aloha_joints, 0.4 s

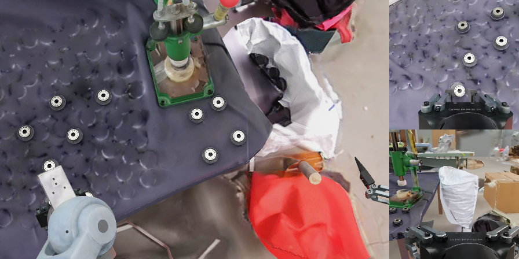R joints -99 80 34 128 9 -14 -5, 412 -210 110, 95 14 -29, 15 -99 0, 103. L joints -25 -27 81 -99 -129 25 -57, 511 389 29, 34 25 -91, 18 -96 -20, 28. Camera 291 183 1215, 22 -7 -97, -31 -95 0
[-0.435, -0.473, 1.406, -1.735, -2.249, 0.436, -1.001, 0.27, -1.729, 1.388, 0.587, 2.235, 0.160, -0.243, -0.080, 1.00]

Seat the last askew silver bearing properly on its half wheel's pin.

[-0.423, -0.479, 1.411, -1.724, -2.239, 0.427, -0.991, 0.27, -1.729, 1.388, 0.587, 2.235, 0.160, -0.243, -0.080, 1.00]
